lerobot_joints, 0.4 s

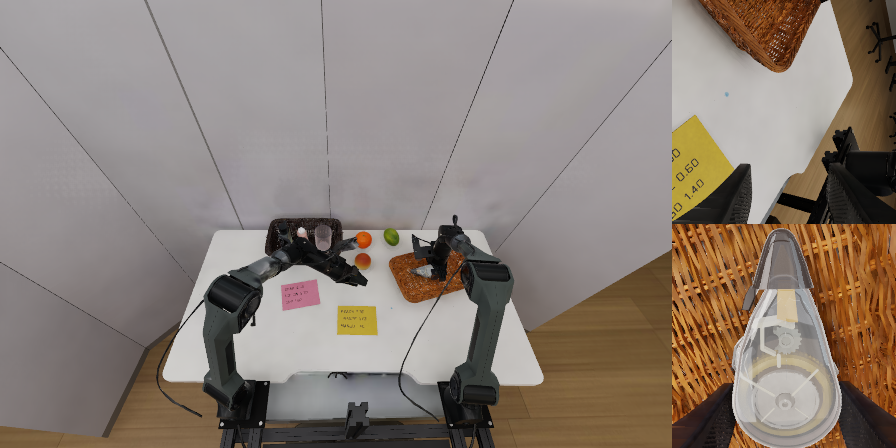R joints -4 125 -89 -2 57 -90, 417 -332 46, -2 0 -100, 100 -2 -2, 55. L joints -27 113 -74 -66 60 39, 292 -39 194, -15 -80 -57, -40 -48 78, 42. Camera -123 22 972, 64 1 -77, 1 -100 -1
{"right_j1.pos": -4.2, "right_j2.pos": 125.0, "right_j3.pos": -88.9, "right_j4.pos": -1.7, "right_j5.pos": 57.1, "right_j6.pos": -89.8, "right_grip.pos": 56, "left_j1.pos": -26.7, "left_j2.pos": 112.6, "left_j3.pos": -73.9, "left_j4.pos": -66.1, "left_j5.pos": 59.5, "left_j6.pos": 38.7, "left_grip.pos": 42}

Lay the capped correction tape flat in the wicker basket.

{"right_j1.pos": -4.4, "right_j2.pos": 125.1, "right_j3.pos": -88.1, "right_j4.pos": -1.9, "right_j5.pos": 56.6, "right_j6.pos": -90.1, "right_grip.pos": 15, "left_j1.pos": -26.7, "left_j2.pos": 112.6, "left_j3.pos": -73.9, "left_j4.pos": -66.1, "left_j5.pos": 59.5, "left_j6.pos": 38.7, "left_grip.pos": 42}
